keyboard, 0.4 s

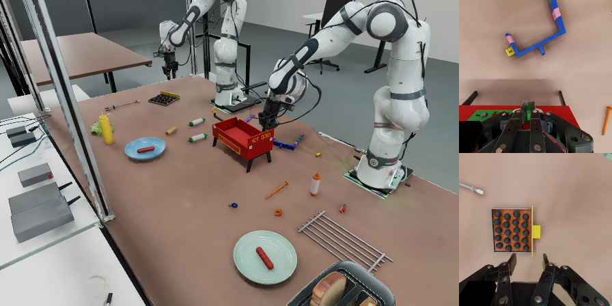R -392 656 1941, 0 100 0, 49 0 87, 51. L 168 694 1237, -23 97 -11, 58 5 -81, 7. Camera 806, 0 55 84, 100 0 0

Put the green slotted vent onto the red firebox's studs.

R> x1 L> d1 s2 x7
